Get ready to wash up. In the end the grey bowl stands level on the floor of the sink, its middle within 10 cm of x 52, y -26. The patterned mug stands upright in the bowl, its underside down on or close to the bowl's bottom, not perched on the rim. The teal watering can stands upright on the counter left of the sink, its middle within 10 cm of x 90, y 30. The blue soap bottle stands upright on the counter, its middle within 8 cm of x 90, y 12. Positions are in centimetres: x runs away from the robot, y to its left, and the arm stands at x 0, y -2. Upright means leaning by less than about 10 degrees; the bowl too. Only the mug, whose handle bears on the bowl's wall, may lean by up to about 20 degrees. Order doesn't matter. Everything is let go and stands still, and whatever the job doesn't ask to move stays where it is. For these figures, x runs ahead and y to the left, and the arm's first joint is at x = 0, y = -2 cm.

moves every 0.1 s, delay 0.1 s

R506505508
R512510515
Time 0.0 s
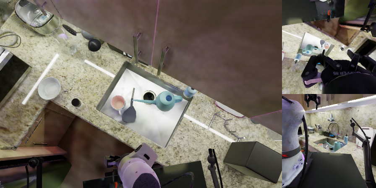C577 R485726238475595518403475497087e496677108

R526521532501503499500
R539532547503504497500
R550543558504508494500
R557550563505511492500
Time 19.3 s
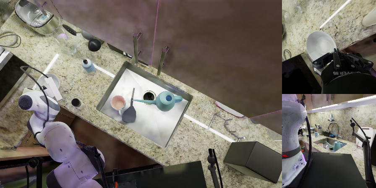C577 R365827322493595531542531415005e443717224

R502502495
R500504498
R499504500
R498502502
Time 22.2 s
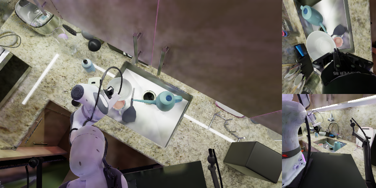C577 R462812314528595513431530434005e467683212

R576540456499543499495
R570550459499543499495
R566559462500543499495
R559569466500543498495
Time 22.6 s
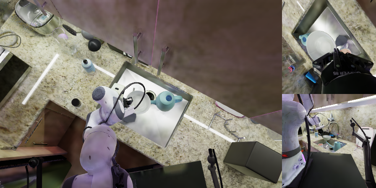C577 R485824303531595499410529468005e470685215

R554576469500543498495
R545584474500540497495
R538589480500537497495
R528588489500528497495
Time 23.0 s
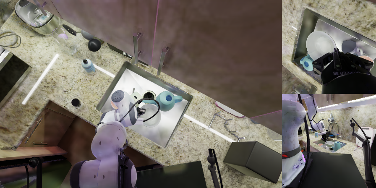C577 R501845293528595486404529507005e473695224

R519587494500520497495
R510573499500512498495
R504560501500507498495
R501542503499505499495
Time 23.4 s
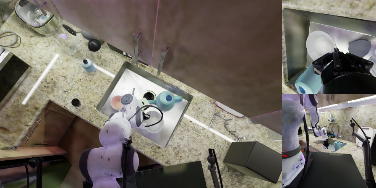C577 R507868290526595481408530524005e474712233

R501529503499504499495
R501517502499503499495
R503509500499503499495
R503505497499503499495
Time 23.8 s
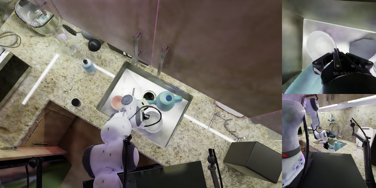C577 R506876291526595481408530525005e474720236

R503504496499503499495
R503504494499503499495
R503504494499503499495
R502503494499503499495
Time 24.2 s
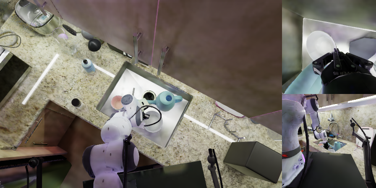C577 R507876292526595481408531526005e474721236

R502503495
R501503495
R501502496
R500502497
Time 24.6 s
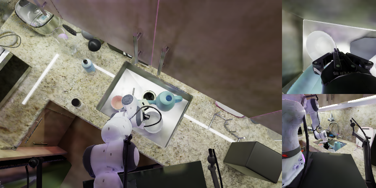C577 R507877291526595481409531528005e474721236

R500502497
R500502498
R500502499
hold
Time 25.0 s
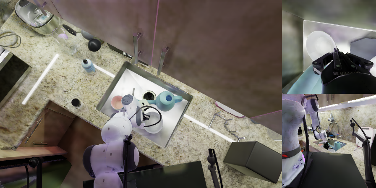C577 R507877291527594480409532528005e474721236

hold
hold
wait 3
R500501499500499501526
R500501499500499500526
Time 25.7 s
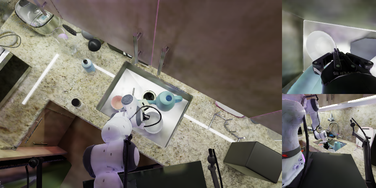C577 R507877290527594480409532528006e475721236

R497490502500499500523
R495476508500499500514
R491459513501499500505
R489446513
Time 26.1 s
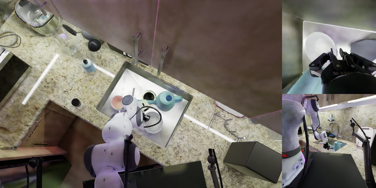C577 R507878290526594479409531528031e475721236

R501433510501503501500
R514425505501507502500
R537420505503517504511
R554420506504527507511
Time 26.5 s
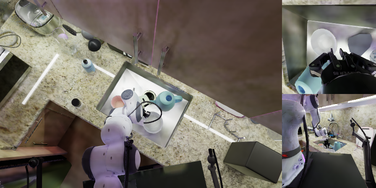C577 R508865295525594479410531532032e477714234

R566426514506535510507
R571433522507540512500
R571445533508543513500
R568455542509546513500
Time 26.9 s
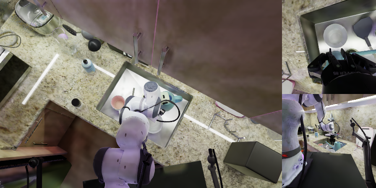C577 R530846299511597477425523562041e490705230

R565469551509549513500
R563481558509551513500
R555498559508544512500
R548510557507537510500
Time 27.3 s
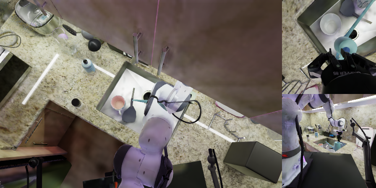C577 R553835310489598486462509592041e507710229

R530520547505524507500
R515525540504514504500
R501518531503507502500
R494508526503503501500
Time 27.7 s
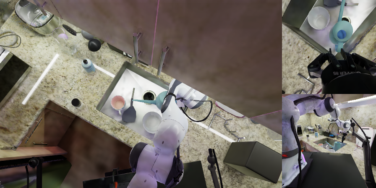C577 R565841318480598493487504599041e518727230

R492497521
R492490517
R494488514
R494489512
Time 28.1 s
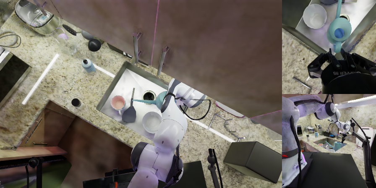C577 R565844321479598494488503599041e519733231

R495492509
R496496505
R497499502
hold
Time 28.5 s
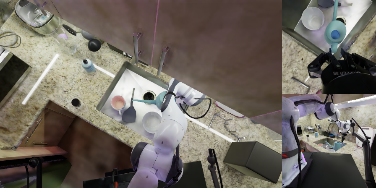C577 R563841324478597497489501599041e519733231

R500501498
R501501498
R502501498
R501501498
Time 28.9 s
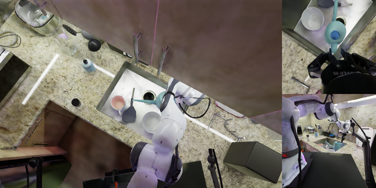C577 R563841324479598496488501599041e518733231

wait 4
R497509501500501500500
R496518503501501499500
R494528503
R494534504
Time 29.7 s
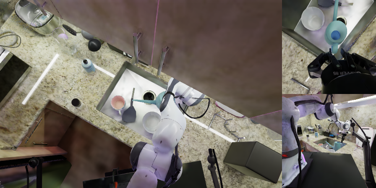C577 R562843324478598496489502599041e518734231

R495532504
R497526505
R499517507503501499500
R501510509503501500500
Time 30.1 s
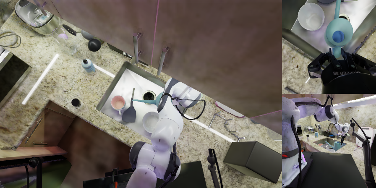C577 R560853322479598495489503599041e517738232

R501504509503501500460
R502502509503501500460
R502501508503501500463
R502501508502501500473
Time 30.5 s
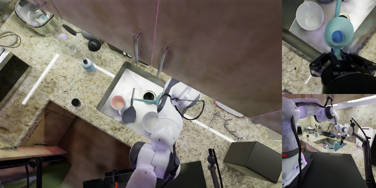C577 R560854323479598495489502599027e517740232

R502500508502501500474
R502499508502501500474
R500489505502500500474
R499478502
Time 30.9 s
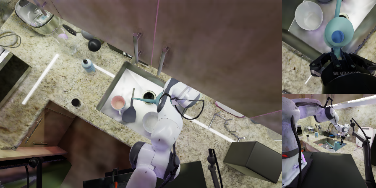C577 R560854324479598496490502599026e517740232

R497465499
R494453496
R492458494
R491469491
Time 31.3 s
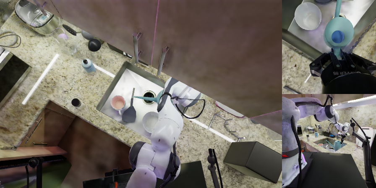C577 R561848326480598498490500600026e517737232

R491481489
R492490487
R493493488
R495493490
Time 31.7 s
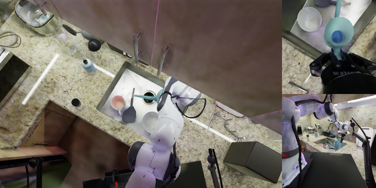C577 R560844326480598499491500600026e516732232

R496492491
R496495491
R498501490
R499506491
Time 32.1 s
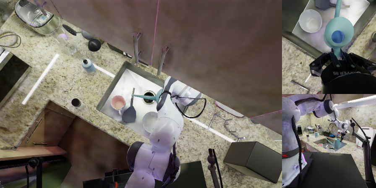C577 R559840325479598499490499600026e515728232

R500507494
R501506498
R501503501
R501500503
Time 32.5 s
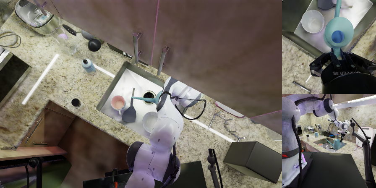C577 R558842322479598497490501599026e515727232

R502500503
R502500503
R502500503
R502500503
R502500503
R502500502
R501501501
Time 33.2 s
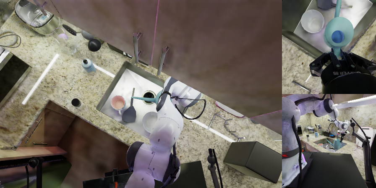C577 R558842323479598497489500599026e515727232

R501502500
R501502500
R501502500
R493493498
R485483497500501500490
R463470493500504500490
R441458489499506500490
R420451484499511501490
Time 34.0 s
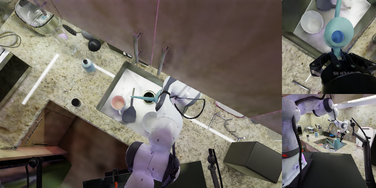C577 R556839324480598498490500599026e513724232

R406447479499515501490
R401449474499519502490
R401451470499522502490
R404454468499523502490
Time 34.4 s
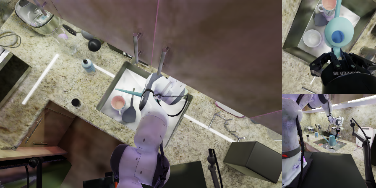C577 R531827326480598500501500600026e501707229

R408455468499523501490
R410457471500523501490
R411458474500523501490
R411459478500522502490
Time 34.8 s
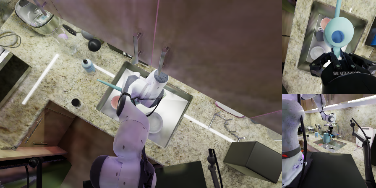C577 R503815323480598503520501598026e487692222

R412459481500522502490
R414460485500521502490
R415461489500521502490
R417463493500520501490
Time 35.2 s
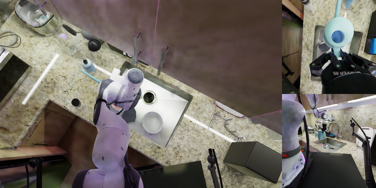C577 R475804323479598506538502593026e477684215

R418465496500519500490
R420467501500518500490
R420468507500517500490
R420470515500517500490
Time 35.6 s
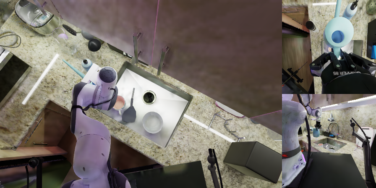C577 R448795324480598509552503585026e468681210

R421472520500517500490
R421480528499516500490
R421488535499515499490
R424502542499514499490
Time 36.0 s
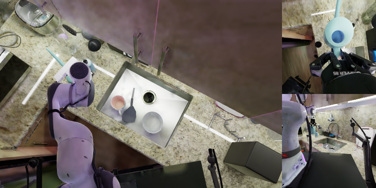C577 R422785328480597512564504577026e460684210

R427514548499513498490
R438535549499511498490
R448552549500510498490
R463568541501508498490
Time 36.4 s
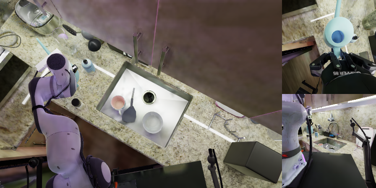C577 R402788338481597513572505569026e451699218

R475577533501506499490
R486567523501504500490
R491552517501503501490
R492532513502502502490
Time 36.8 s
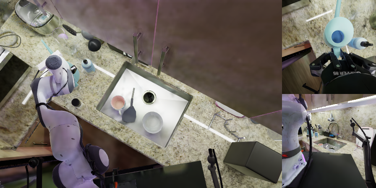C577 R396810345486598512575503566026e447720226

R491517511502502503490
R490507508502502504490
R491505505501502504490e495511499
R492504503501502503490e495508499
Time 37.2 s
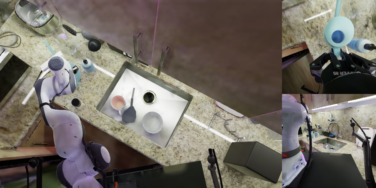C577 R395816347486598513575502566026e447728228

R493504502
R493504500
R493504499
R494504499
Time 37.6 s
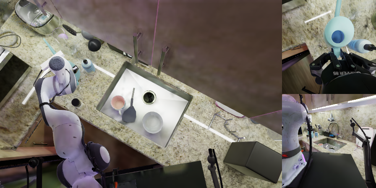C577 R395816348484598514576503565026e446729228

R496504499
R497504499
R499504499
R500504499
